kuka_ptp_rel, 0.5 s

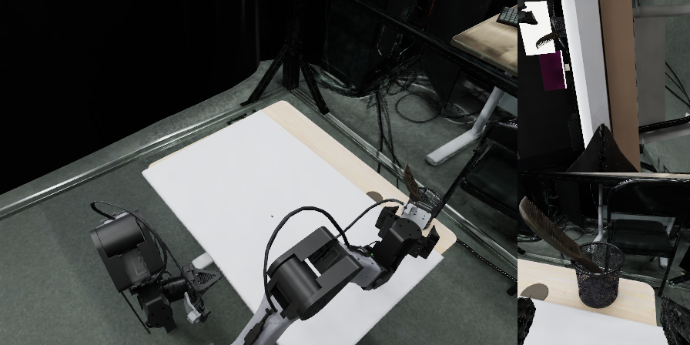R joints -4 124 71 38 -17 -4, 592 -222 151, 94 23 -25, 23 -97 0, 93. L joints -95 132 14 61 -77 39, 144 19 10, 96 -21 -20, -18 12 -98, 0. Camera -49 -412 953, 40 52 -75, 79 -61 0

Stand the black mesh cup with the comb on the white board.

R: PTP_REL {A1 0.65, A2 5.24, A3 2.58, A4 2.49, A5 0.54, A6 0.19}
R: GRIP(93.9)
L: PTP_REL {A1 1.75, A2 -47.00, A3 0.37, A4 -53.84, A5 6.42, A6 -10.68}
